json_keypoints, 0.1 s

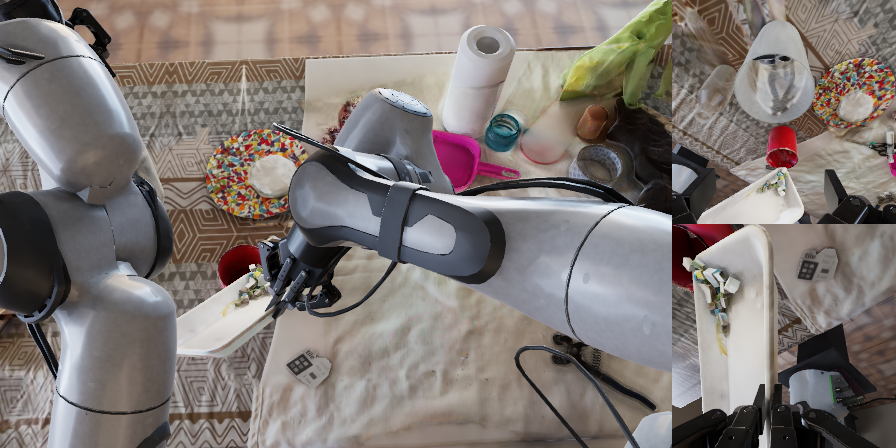R 303 110 244, -36 45 -81, -68 -72 -10, 8. L 614 381 324, -31 -35 -88, 73 -68 1, 88. Camera -16 44 1112, 45 -2 -89, -5 -100 0
{"right": {"points": [346.1, 55.3, 341.7, 312.3, 119.9, 245.3, 292.9, 99.3, 242.5]}, "left": {"points": [651.7, 422.7, 429.7, 653.6, 343.8, 324.3, 574.4, 417.8, 323.2]}}

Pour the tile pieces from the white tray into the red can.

{"right": {"points": [359.6, 77.0, 340.3, 318.6, 140.4, 246.5, 303.8, 127.0, 246.1]}, "left": {"points": [651.7, 422.6, 429.7, 653.4, 343.9, 324.3, 574.6, 417.6, 323.2]}}
